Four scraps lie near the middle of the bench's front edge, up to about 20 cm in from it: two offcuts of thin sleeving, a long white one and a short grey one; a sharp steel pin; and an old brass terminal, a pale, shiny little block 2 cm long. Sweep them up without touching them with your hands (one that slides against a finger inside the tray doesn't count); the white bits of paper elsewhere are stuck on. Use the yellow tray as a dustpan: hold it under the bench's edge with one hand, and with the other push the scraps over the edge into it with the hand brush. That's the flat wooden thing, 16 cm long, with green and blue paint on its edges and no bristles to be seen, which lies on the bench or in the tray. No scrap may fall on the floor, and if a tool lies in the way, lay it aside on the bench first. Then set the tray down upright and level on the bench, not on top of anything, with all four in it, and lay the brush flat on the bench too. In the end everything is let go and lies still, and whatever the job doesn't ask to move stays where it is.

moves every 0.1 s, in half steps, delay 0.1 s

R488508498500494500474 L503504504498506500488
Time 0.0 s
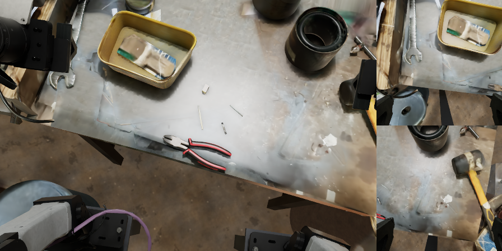C574 R573625304505591542599500489090 L438626320508591541599498487090

R477516497498488500474 L505508509496512501488
R454532493496476501485 L511518517494526501494
R434536492498464500500 L516522524492538501500
R447524494500470500500 L515514520494532501500
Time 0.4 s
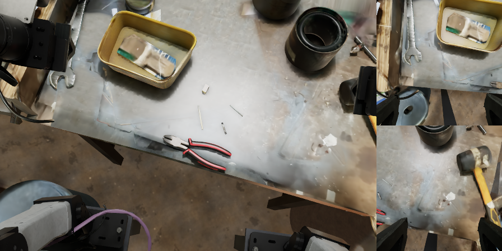C574 R569630303502592539600500495064 L439628321509592537598498481078

R445524494502468500500 L517510522496536501500
R439528497502466500500 L519510521496540501500
R439530495502466502500 L519508517496538501500
R437530495500464502500 L521516517492540501500
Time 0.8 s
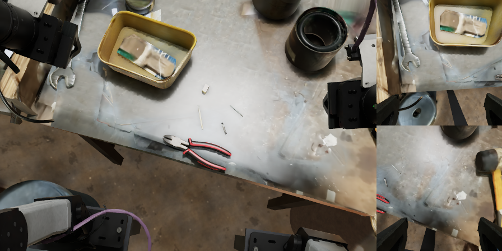C574 R560636302496593536599500512064 L440632326513594532594499465078

R435532496502462502500 L522518515492542501500
R439528497502466502500 L522514511492538501500
R434532494500464502500 L524516513492542501500
R431532496500464502500 L526518512490544503500
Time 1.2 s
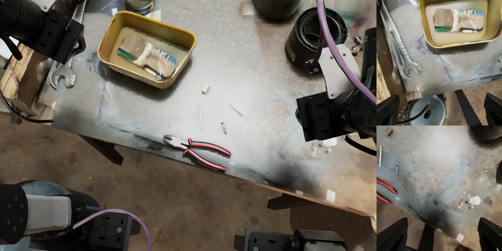C574 R551642300490594533595500530064 L441635330516595527586500450078

R439530495500466502500 L524514511492540501500
R436534493500466502500 L526518510490542501500
R432536494500464502500 L524520509490544503500
R438532493500466502500 L523516507490538503500
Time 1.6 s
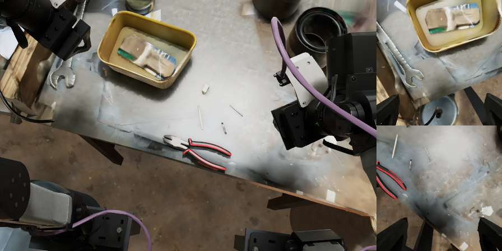C574 R541648299485595528589500546064 L443638333517596521576500434078

R437534495500466500500 L523520507490540503500
R433540496498464500500 L522520511491542505500
R439538495496466501500 L517516508491538505500
R439542495496466501500 L517520508491540505500
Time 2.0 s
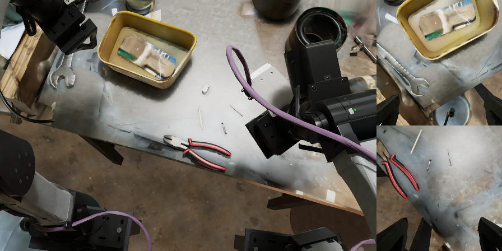C574 R531654297481595524578500562064 L446642337518597516562501421078

R434542494498464500500 L515522506489542508500
R436538493498466500500 L513520504489538508500
R434540492498464500500 L515522506489540510500
R432542494498464500500 L515524506489542510500
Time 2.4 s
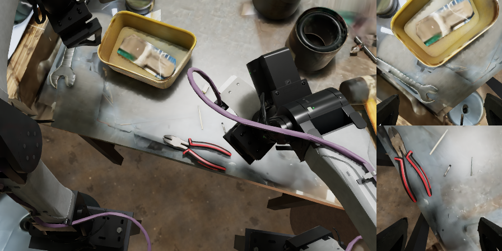C574 R522661296479596518566500575064 L448645341517598511546502411078

R438538493498468500500 L512520502491538509500
R438546491496466499500 L513522504491538509500
R438552491496466499500 L512522502489538510500
R440554489496466499500 L511520504491536509500
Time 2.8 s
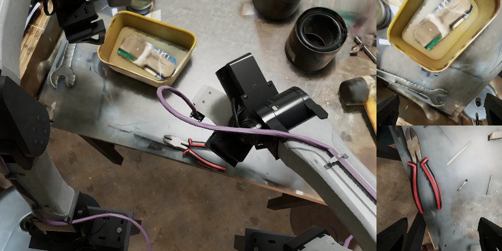C574 R513667295478597514552500585064 L450648345514599507530503405078

R446564490498470500500 L513524506489540510500
R452568491498472502500 L513528504490544512500
R461558494498478502500 L510524502489538510500
R469554496498484502500 L513528504490542512500
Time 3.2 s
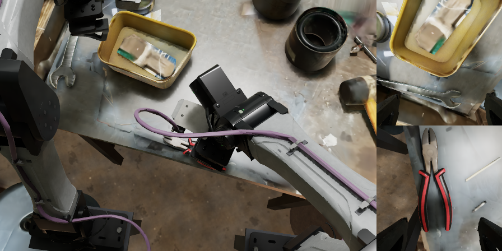C574 R506678293479597508539501592064 L452652349510599505511503401078

R478548499501490504500 L513528508492546513500
R486536498501494504500 L516534514492552515500
R489522496499494504500 L516538514492556515500
R490506498499496504500 L515546516494558515500
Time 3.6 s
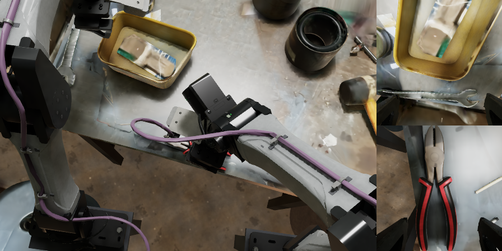C574 R503685294479597508536500593064 L455656353504600503489503401078

R491504495 L513552518496558515500
R495504491 L511558517498550514500
R494506489494496501500 L510562513498540510500
R496506488496496501500 L507562505495532509500
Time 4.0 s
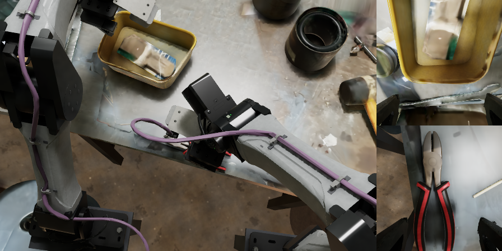C574 R503685294477597509535499594064 L457663357498600504464504407078

R499504490 L505558503495526507500
R499502494 L502546500495518505500
L503540495493512505500
L503536492492508503500
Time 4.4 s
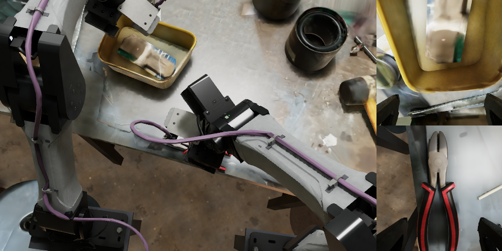C574 R502685293477597507534501594064 L457669359496600507454504411078

L502538488490506503500
L502540484488506504500
L502538484488506504500
L504540483488504502500
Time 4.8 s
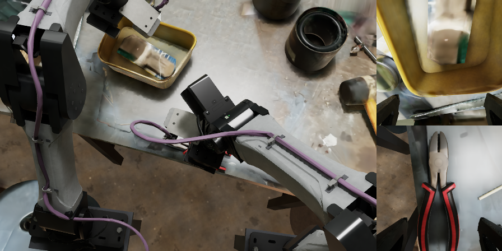C574 R502685293477597507534501594064 L458671360496600508452505412078

L501536482488504502500
L501530480488504502500
L501524480488504502500
L501520480488502502500
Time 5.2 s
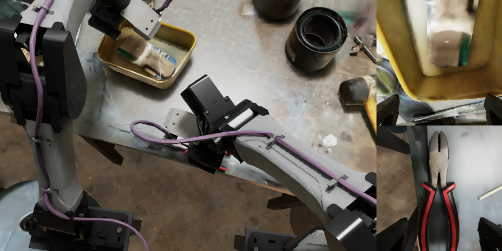C574 R502685293477597507534501594064 L458674361495600508452505413078

L501520480488502502500
L501518480488502502500
L501518480488502502500
L501514482490502501500
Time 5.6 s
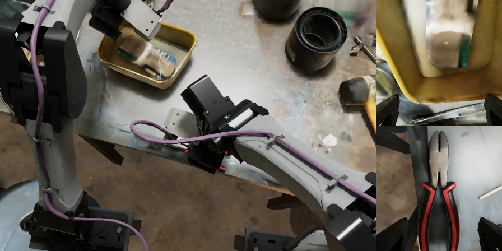C574 R502685293477597507534501594064 L458675360495600507451503413078

L500506484492500501500
L499500490
L499498496
hold
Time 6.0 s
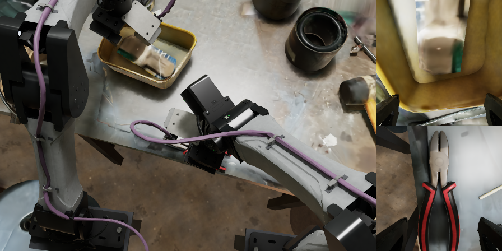C574 R502685293477597507534501594064 L458676358494600503451500413078

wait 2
L501498504
L501498504
L501498504
L501496504
L501498504
L501498504
L501498504
L501498504
L501498504
hold
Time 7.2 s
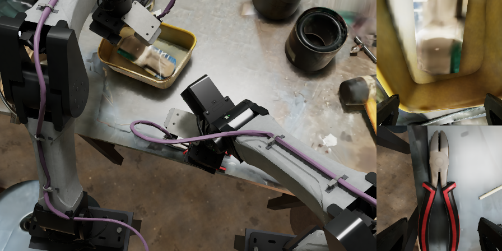C574 R502685293477597507534501594064 L458676358494600502451499413078

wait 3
R500508498 L502516500
R499516496500502502500 L504530497
R497524496 L505550495
R496526499 L507566491
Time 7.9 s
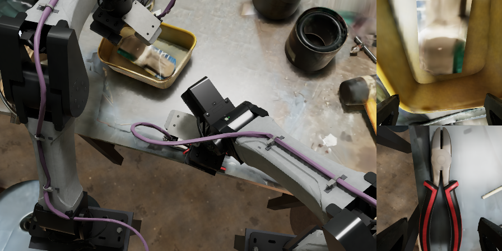C574 R503687292477597506533501594064 L458678358494600503451500413078

R490526503 L507566495502500500500
R491522505503504504500 L508560501
R491516507503504504500 L508544503
R493512509505504503500 L507536505
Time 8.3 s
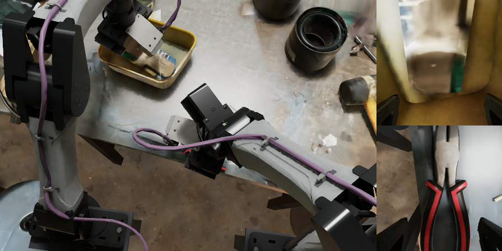C574 R503691291478597506533502594064 L458687357494600502451499413078

R493512509505504503500 L504532501
R495512507 L504532497
R495512507 L503530495
R495510507 L503530493
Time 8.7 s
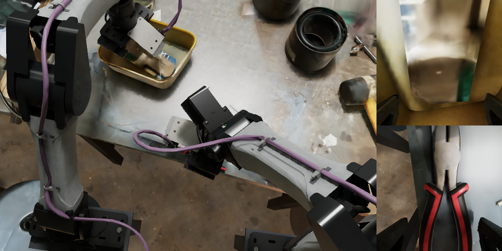C574 R502693291477597507534502594064 L459690358495600504451501413078

R495510507 L503528493
R497510507 L503530492
R497510507 L503528493
R499506506 L501522492
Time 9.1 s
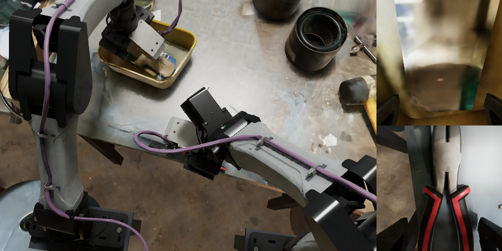C574 R502694291477597507534501594064 L459693358495600504451501413078

R499504506 L501516492
R499502504 L501512490
R499502504 L501512490
R499502504 L501512490
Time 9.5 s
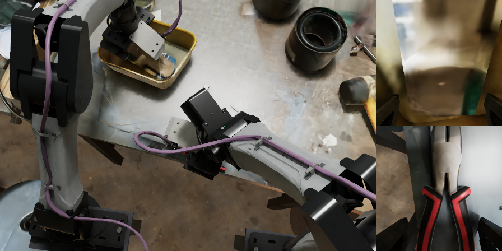C574 R502695291477597507534501594064 L459694358495600504451501413078

R499500504 L501508492
L501502496
hold
hold
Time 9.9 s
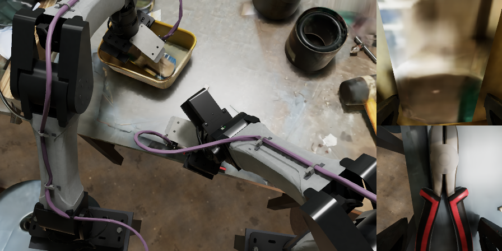C574 R502695292476597508535501594064 L459696357495600503451500413078

hold
hold
R500500500498500500460 L500498500500500500460
R500500500498500500460 L500498500500500500460
R500500500498500500460 L500498500500500500460
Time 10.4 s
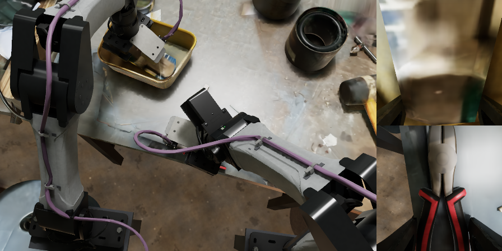C574 R502695292476597508535501594043 L459696357495600503451500413065

R500500500500500500462 L500498500500500500460
R500500500500498500462 L500498500500500500460
R500500500500500500462
R500482500 L500480500
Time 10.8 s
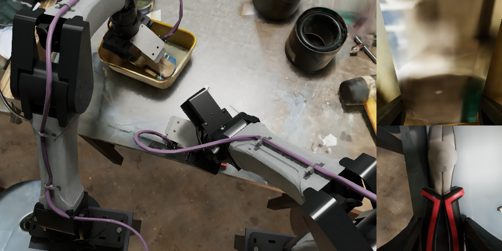C574 R502695292476597508535501594038 L459696357495600503451500413065

R502462500 L500462500
R520442501 L500436500
R535424505503498504490 L501408504
R556430510507496505490 L501396506
R570446510507494507490 L500392502504500497490
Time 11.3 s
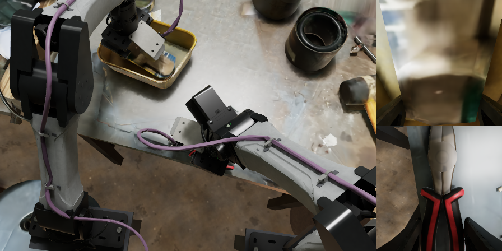C574 R506691291479598506536502593038 L459691357494600501451498413065

R575466501505490505490 L499398496
R581482490501488504490 L497404494499500494490
R581488486501486504490 L493408493499498492490
R579486488503484504490 L489408494497496490490
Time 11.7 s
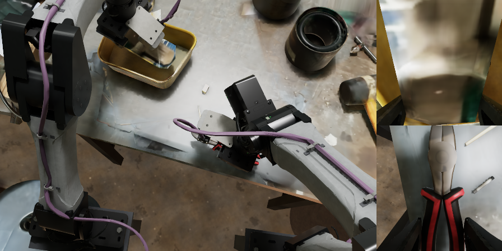C574 R520687292479597507538502593038 L459680358495600502451499413065

R551484490505484505490 L491428491497496492490
R551484490505482505490 L473442494497488490490
R557486492505484507490 L456462492495482491490
R572486493505486507490 L445464496495476491490
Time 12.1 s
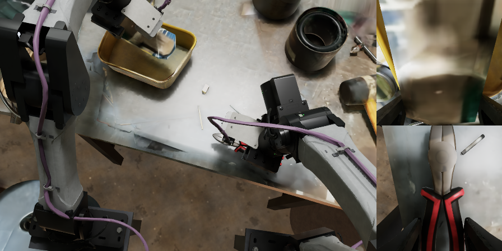C574 R532687292479597507536501593038 L458671358498600501453500412065

R553486492505486505490 L456468501497480492490
R549486491505482505490 L458474504499478490490
R555486490505482505490 L458486502497476490490
R572486491505484505490 L448492504496470488490
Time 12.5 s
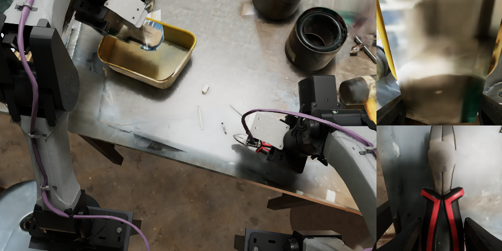C574 R544686291478597506535502594038 L451668359501600500463500407065

R552486494505486505490 L454494505497476490490
R548490497505482505490 L449496508497472490490
R549494501505484505490 L447498508496470488490
R551494505505486505490 L449500508496470488490
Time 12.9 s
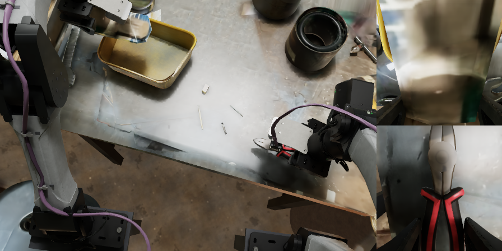C574 R555687290478597506533502594038 L443668359505600499475500403065

R537504505505488503490 L445498508498468488490
R517510506507486505490 L453498507499472490490
R507512505507488505490 L460496506499476490490
R505512505507492503490 L469496507499478490490
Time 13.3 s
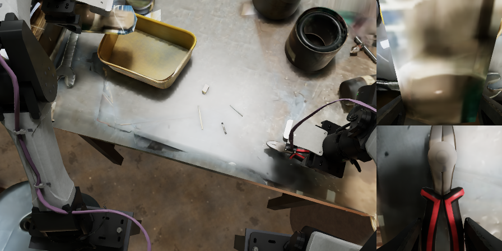C574 R562689290477597505530502595038 L435668360508600499490500400065

R501512504505494503490 L473498506499482490490
R496512501503496506490 L476498504499484492490
R496512501503498506490 L478498503499486492490
R496512499503498506490 L480496503499488492490
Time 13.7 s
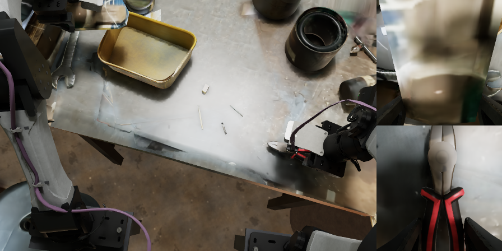C574 R563692290477597505528502596038 L431668361511599500498500400065

R494512499503498506490 L479496505499488492490
R494510499505498505490 L478498503499488494490
R492504499505498505490 L484498502499490494490
R492500501503498506490 L490498499499494494490
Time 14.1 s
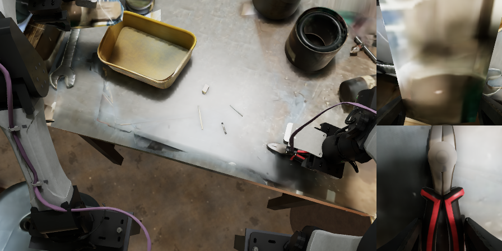C574 R563695290477597505528501596038 L428668361512599500503500400065

R492496501503498506490 L496498501499496496490
R492496501 L496498501
R492496499 L496498501
R494496499 L496498501
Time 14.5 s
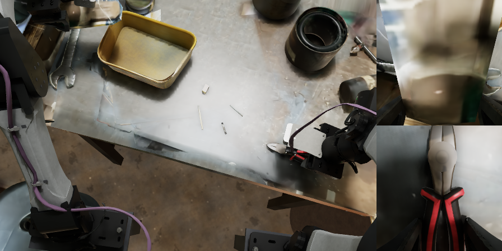C574 R563695290477597506528501596038 L428668361513599500504500400065

R494496499 L496498501
R494496499 L496498501
R496496499
R498496498
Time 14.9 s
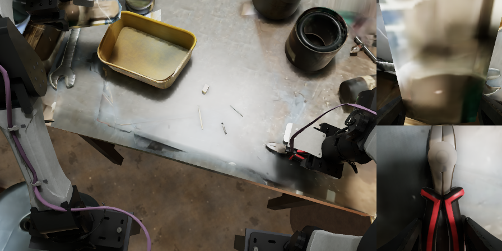C574 R562695290475597507527500596038 L427668361514599500506500400065

R497498496
R500498498
hold
hold
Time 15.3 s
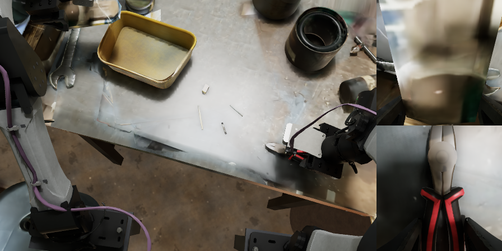C574 R562695290475597506527501596038 L427668361514599500506499400065

hold
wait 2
R500498500502500498524
R500498500502500498524
R500498500500500498522
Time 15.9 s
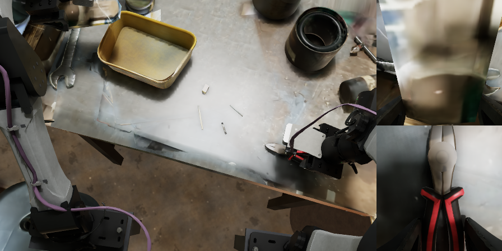C574 R562694290475597507527501596049 L427668361514599500506499400065

hold
R499504496
R502504498
R502504498
R502486498
R502468498
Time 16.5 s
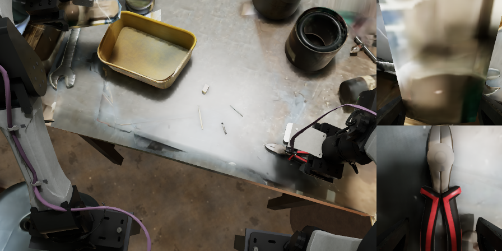C574 R562694290475597507527500596061 L427668361514599500506499400065

R496434503
R494402511504502497500
R465400521506504499500
R436412522
